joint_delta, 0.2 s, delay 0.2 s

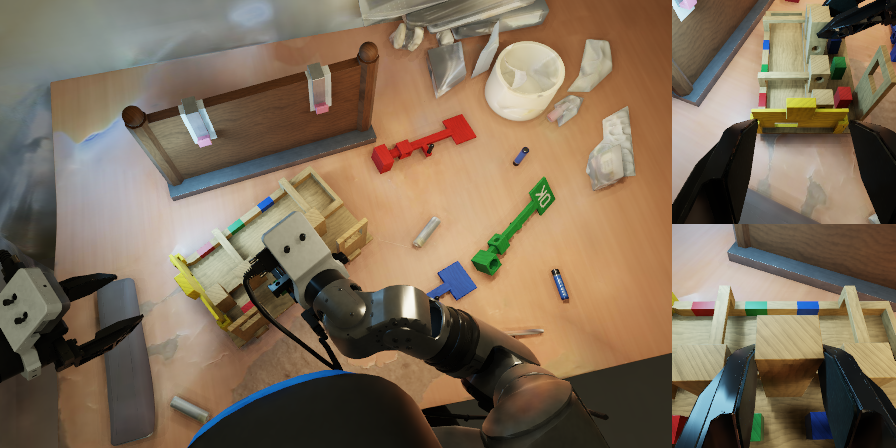R joints -26 -16 29 -34 53 56 -53, 292 -28 92, 82 23 -53, 28 -96 2, 30. L joints -34 80 -18 1 -49 17 -64, 280 153 157, 22 -82 -53, -96 -27 1, 52. Camera 90 -14 687, 32 -14 -94, -40 -92 0

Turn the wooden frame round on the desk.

R479347488484519470755470 L500500500500500500500501
